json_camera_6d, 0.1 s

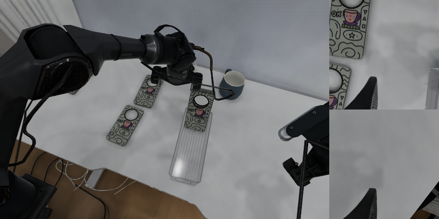R 317 92 455, 22 13 97, 81 -58 -11, 98. L 37 -83 681, 2 22 97, 99 15 -6, 97. Camera 713, 0 -54 -84
{"right": {"position": [0.317, 0.092, 0.455], "rotation": [-0.544, -0.806, 0.232, 0.810, -0.577, -0.107], "gripper": 0.098}, "left": {"position": [0.037, -0.083, 0.681], "rotation": [0.161, -0.963, 0.216, 0.987, 0.152, -0.060], "gripper": 0.097}}

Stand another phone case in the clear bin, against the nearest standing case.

{"right": {"position": [0.317, 0.092, 0.455], "rotation": [-0.544, -0.807, 0.231, 0.810, -0.577, -0.107], "gripper": 0.098}, "left": {"position": [-0.017, -0.102, 0.732], "rotation": [0.226, -0.911, 0.345, 0.974, 0.217, -0.065], "gripper": 0.098}}
